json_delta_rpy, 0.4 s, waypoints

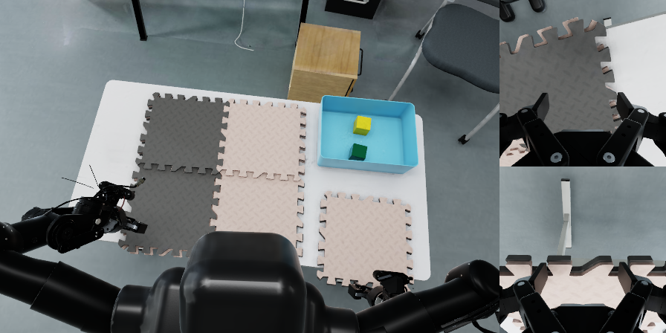R 141 -394 16, 35 0 -94, 0 100 0, 85. L 238 351 122, 17 -4 -98, 25 97 0, 84. Camera 31 -15 1219, 36 2 -93, 11 -99 2

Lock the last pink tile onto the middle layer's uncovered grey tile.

{"right": {"position": {"x": -0.8, "y": -2.0, "z": -1.6}, "rotation": {"roll": -0.6, "pitch": 0.4, "yaw": -0.1}, "grip": 0.68}, "left": {"position": {"x": -0.1, "y": -0.1, "z": 0.0}, "rotation": {"roll": -0.1, "pitch": 0.1, "yaw": 0.0}, "grip": 0.96}}
